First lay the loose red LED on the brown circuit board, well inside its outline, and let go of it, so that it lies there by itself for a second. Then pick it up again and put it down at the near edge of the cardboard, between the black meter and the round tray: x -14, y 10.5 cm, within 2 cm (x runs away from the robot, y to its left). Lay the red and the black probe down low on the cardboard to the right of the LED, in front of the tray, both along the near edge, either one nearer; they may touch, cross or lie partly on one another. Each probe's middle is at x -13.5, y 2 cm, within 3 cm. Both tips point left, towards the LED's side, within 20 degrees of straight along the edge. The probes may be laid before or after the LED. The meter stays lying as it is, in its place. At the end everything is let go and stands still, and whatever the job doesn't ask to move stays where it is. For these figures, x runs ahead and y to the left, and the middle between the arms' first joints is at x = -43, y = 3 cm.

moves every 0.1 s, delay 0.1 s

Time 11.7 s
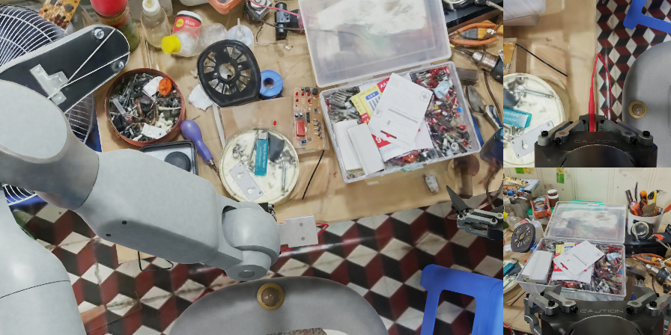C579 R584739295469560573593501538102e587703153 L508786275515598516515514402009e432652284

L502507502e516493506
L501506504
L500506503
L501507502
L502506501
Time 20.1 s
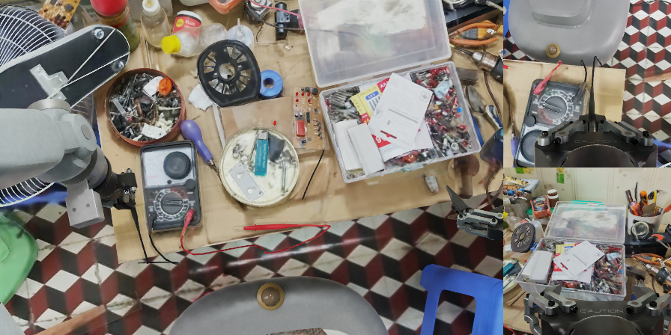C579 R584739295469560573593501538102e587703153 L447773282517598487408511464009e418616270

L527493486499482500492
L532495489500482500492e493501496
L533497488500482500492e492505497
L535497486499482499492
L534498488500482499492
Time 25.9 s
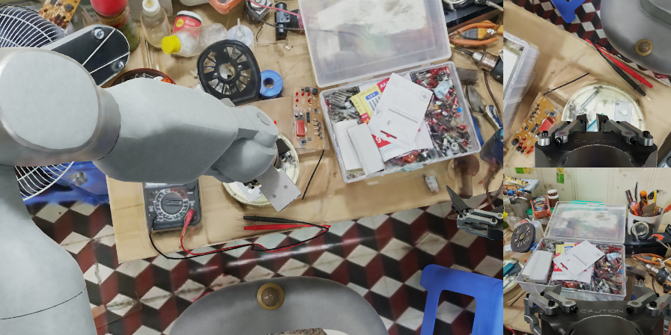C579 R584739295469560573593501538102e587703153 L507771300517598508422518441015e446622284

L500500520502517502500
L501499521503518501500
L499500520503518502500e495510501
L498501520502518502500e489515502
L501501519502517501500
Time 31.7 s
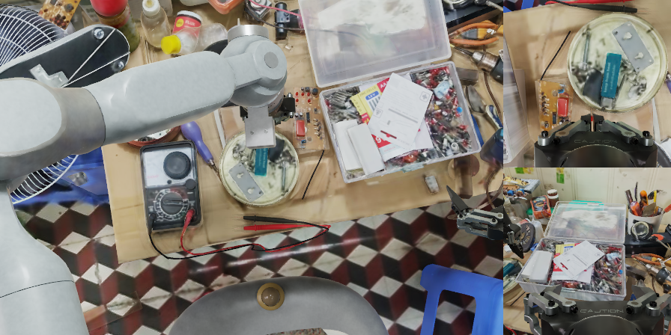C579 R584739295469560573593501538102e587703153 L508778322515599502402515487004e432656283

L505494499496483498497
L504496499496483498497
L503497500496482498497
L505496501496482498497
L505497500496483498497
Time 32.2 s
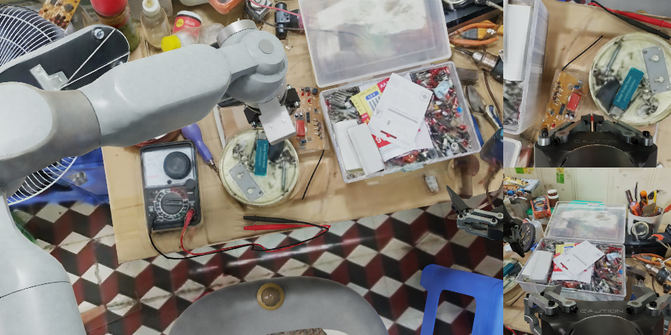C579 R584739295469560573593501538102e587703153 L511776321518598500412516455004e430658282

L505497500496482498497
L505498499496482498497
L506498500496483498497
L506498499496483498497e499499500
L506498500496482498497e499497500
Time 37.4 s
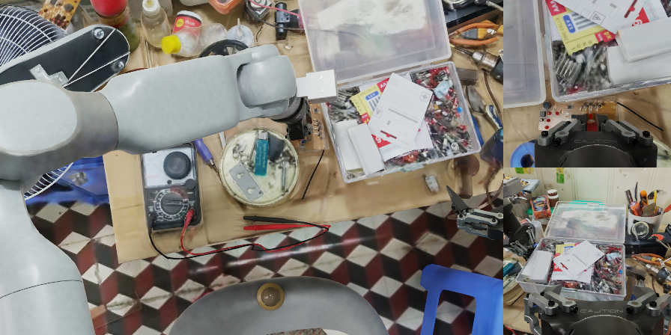C579 R584739295469560573593501538102e587703153 L525779320531595503509500400014e435658284

L495492500
L499499498
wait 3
L501502500
L502505500
L502507500
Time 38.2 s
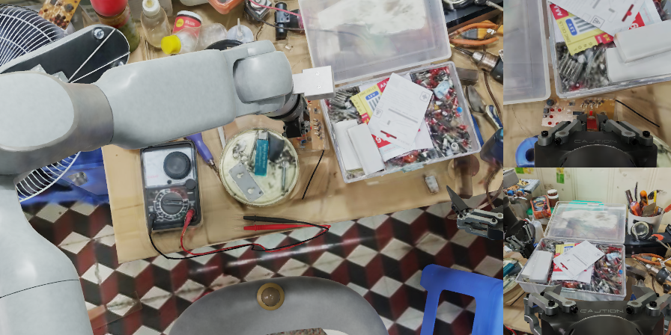C579 R584739295469560573593501538102e587703153 L524777320531595503509500400014e436652285

L502507501e511496503
L502506502e512495504
L501505503
L501506502
L502507501
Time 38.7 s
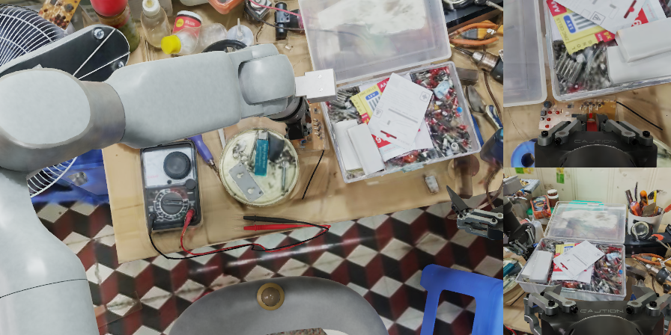C579 R584739295469560573593501538102e587703153 L525780321531595503509500400014e439652286

L503506501
L501505502
L500504501
L500503501500500501485e505498501
L500501501500500500485e505497501
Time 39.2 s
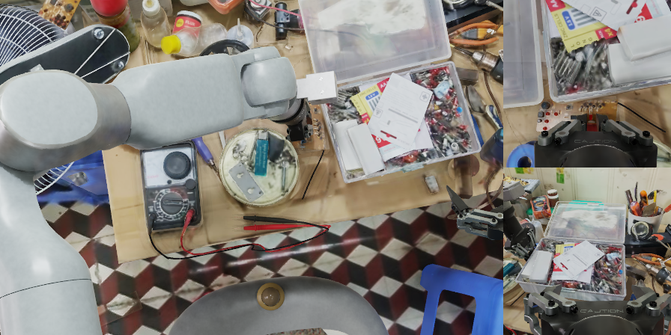C579 R584739295469560573593501538102e587703153 L526783320530595502509500400007e440654286

L500499502501500500493
L499500502
hold
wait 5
L499492500
L498485500
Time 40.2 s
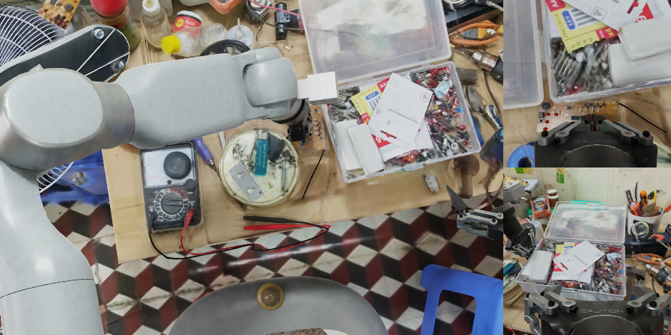C579 R584739295469560573593501538102e587703153 L526782320530595503509500400004e440651286

L493475496
L488470491
L482478482499501501497
L478488475
L476494471499500502497
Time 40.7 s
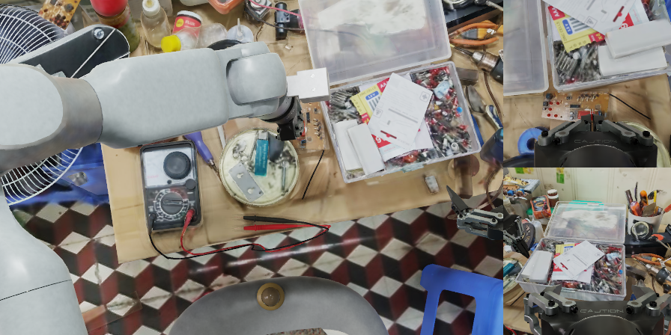C579 R584739295469560573593501538102e587703153 L519771315529596503509500400004e433642284

L476497471e488479493
L478500470499501502497e492478494
L474502470499501503497
L485501480
L485500481499500501497e497486496
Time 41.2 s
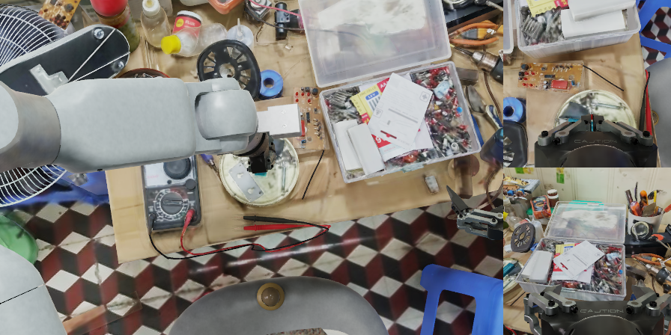C579 R584739295469560573593501538102e587703153 L507771303526597502509500400004e425635280

L480500478500500502497e497481495
L475501471
L486501479
L485501481499500502497e499488497
L480500478e500484496
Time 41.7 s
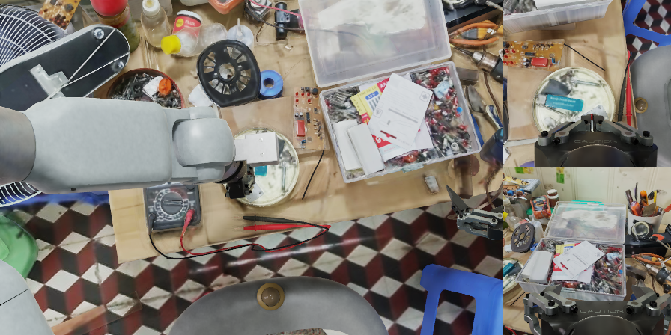C579 R584739295469560573593501538102e587703153 L498771293523597503510500401004e422630277

L476502470499500502497
L485502480
L488507482499500501497
L483514481500500502497e502500501
L483516476e504501503
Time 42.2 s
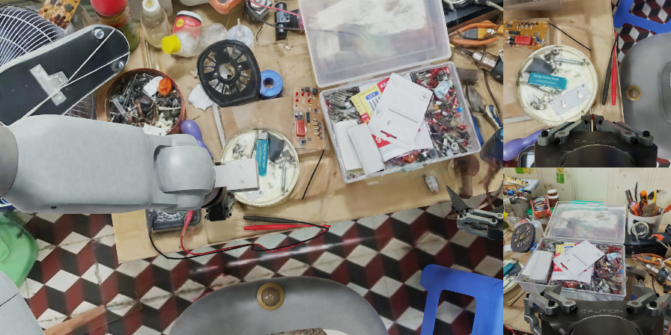C579 R584739295469560573593501538102e587703153 L489773284520598503510500401004e420627276

L490519482
L495521489
L496520492
L496515497
L498513498
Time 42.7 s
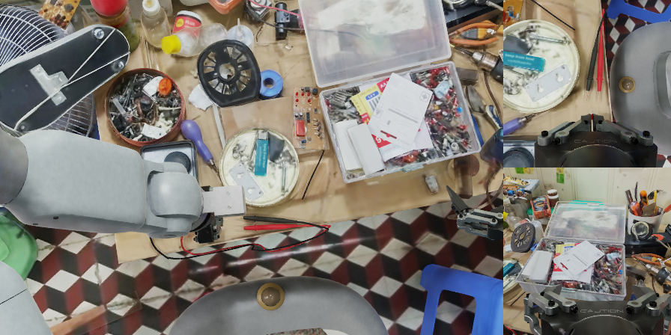C579 R584739295469560573593501538102e587703153 L485783277519598501510499401004e421633278

L499511499
L500509499
L500508499
L500507500
L499507500
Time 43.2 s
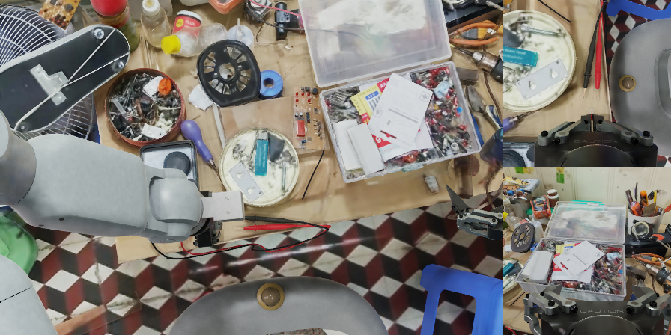C579 R584739295469560573593501538102e587703153 L484787276519598501510499401004e422637279

L499507500
L500507499
L500504500501500500514
L500501501501500500513
L501500500500500500510
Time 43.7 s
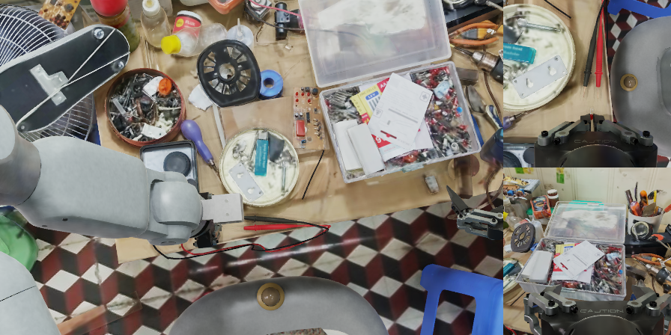C579 R584739295469560573593501538102e587703153 L484790276519598502510500401009e422639279

hold
hold
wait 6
L497486499
L494472499
L490457497
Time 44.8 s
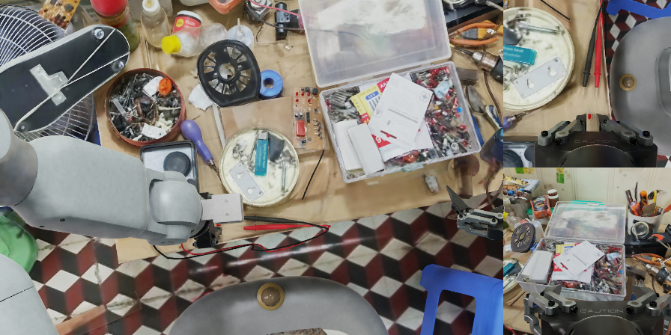C579 R584739295469560573593501538102e587703153 L484786276519598502510500401016e421635278

L488449490
L490455488499500500540
L492465487499501500540
L495482492500500500532
L498494497500500500514
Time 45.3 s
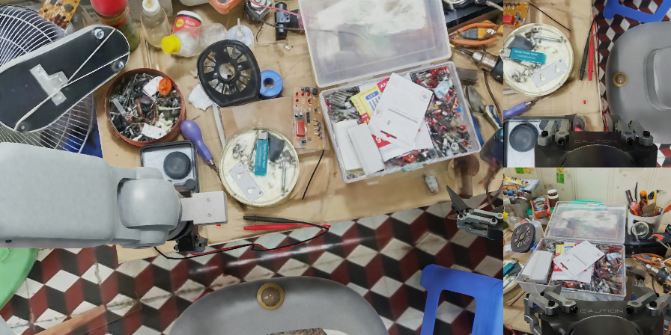C579 R584739295469560573593501538102e587703153 L479765273519598502510500400054e415617268

L499500498500500500505
hold
hold
hold
hold
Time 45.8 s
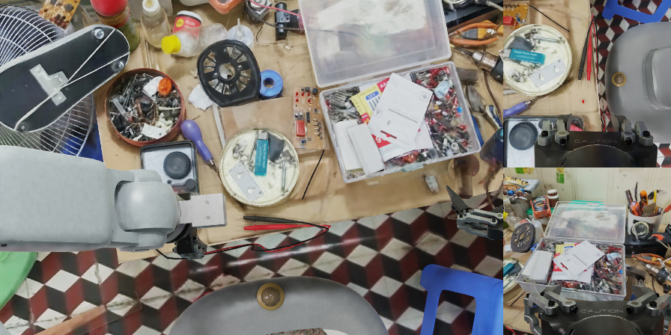C579 R584739295469560573593501538102e587703153 L479765272519598502510500400059e414616267

hold
hold
hold
hold
hold
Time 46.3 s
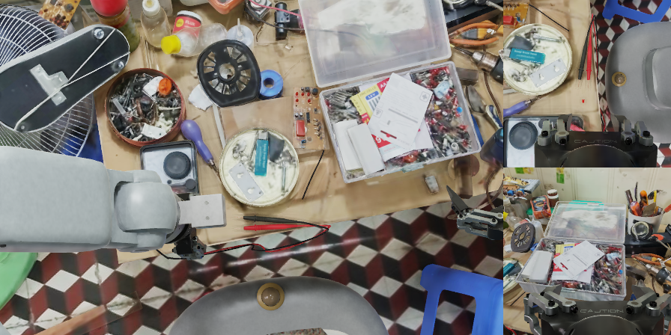C579 R584739295469560573593501538102e587703153 L478765272519598502510500400059e414616267

hold
hold
hold
hold
hold
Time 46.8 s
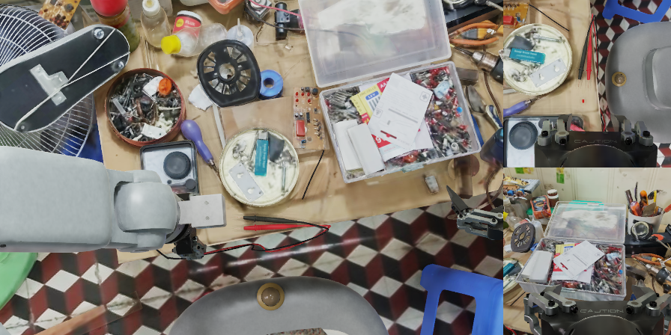C579 R584739295469560573593501538102e587703153 L478765272519598502510500400059e414616267

done
